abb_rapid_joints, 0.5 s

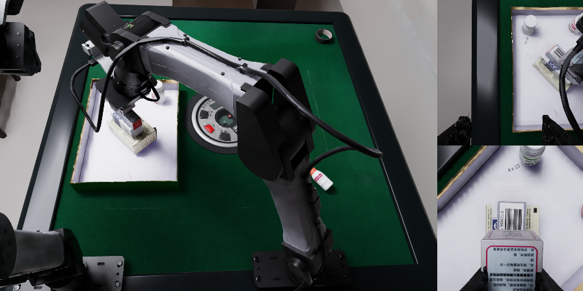R joints 48 121 110 -56 1 4, 339 144 146, 29 29 -91, 69 -73 -1, 27. L joints 13 76 96 -82 7 11, 276 274 306, 48 -1 -88, -1 -100 1, 50. Camera -121 -1 704, 52 -9 -85, -5 -100 7
T_ROB_R: MoveAbsJ [48.2,120.7,110.2,-55.5,1.4,4.1], vmax, fine, tool0;
T_ROB_R: g_MoveTo 26.8;
T_ROB_L: MoveAbsJ [13.0,75.6,95.6,-81.8,7.3,11.1], vmax, fine, tool0;
T_ROB_L: g_MoveTo 49.5;

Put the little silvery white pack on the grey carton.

T_ROB_R: MoveAbsJ [48.3,122.3,110.2,-55.5,1.4,4.2], vmax, fine, tool0;
T_ROB_R: g_MoveTo 27.2;
T_ROB_L: g_MoveTo 49.4;
